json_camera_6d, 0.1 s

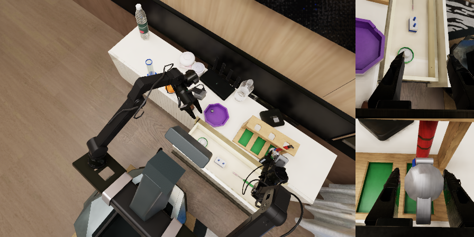R 487 185 890, 55 -60 58, 81 55 -20, 45. L 97 -17 876, 55 79 26, -58 59 -57, 52. Camera 1140, 0 -33 -94
{"right": {"position": [0.487, 0.185, 0.890], "rotation": [0.201, -0.582, -0.788, 0.810, 0.551, -0.201], "gripper": 0.045}, "left": {"position": [0.097, -0.017, 0.876], "rotation": [0.606, -0.158, -0.780, -0.577, 0.587, -0.568], "gripper": 0.052}}

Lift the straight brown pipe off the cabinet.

{"right": {"position": [0.484, 0.186, 0.889], "rotation": [0.199, -0.586, -0.785, 0.815, 0.544, -0.200], "gripper": 0.046}, "left": {"position": [0.097, -0.018, 0.876], "rotation": [0.605, -0.158, -0.780, -0.577, 0.588, -0.567], "gripper": 0.053}}
